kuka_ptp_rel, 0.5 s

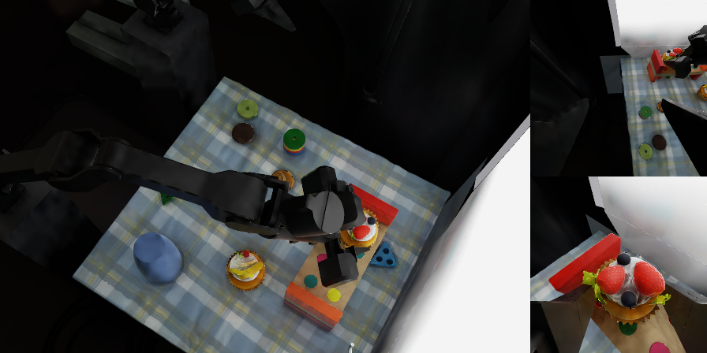R joints 20 144 128 -24 -17 -14, 606 25 100, 58 53 -62, 67 -74 0, 62. L joints -1 71 74 -44 1 1, 355 241 273, 75 -4 -66, -4 -100 1, 86. Camera 625 -284 932, -22 33 -92, 83 55 0

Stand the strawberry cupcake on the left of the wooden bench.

R: PTP_REL {A1 0.06, A2 0.02, A3 0.33, A4 -0.35, A5 0.45, A6 0.44}
R: GRIP(77.8)
